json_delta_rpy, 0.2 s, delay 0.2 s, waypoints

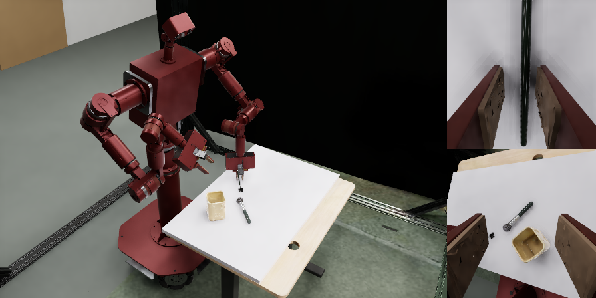R 442 -197 336, 47 43 -77, 18 -90 -40, 44. L 361 156 15, 0 0 -100, -75 -66 -1, 20. Base. Camera 1253 -1189 1293, -49 66 -56, 80 59 0

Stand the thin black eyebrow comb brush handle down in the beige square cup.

{"right": {"position": {"x": 0.5, "y": -0.7, "z": -0.3}, "rotation": {"roll": -0.4, "pitch": -0.3, "yaw": 0.1}, "grip": 0.59}, "left": {"position": {"x": -0.4, "y": -0.8, "z": -3.3}, "rotation": {"roll": 0.0, "pitch": -0.2, "yaw": -0.3}, "grip": 0.27}}
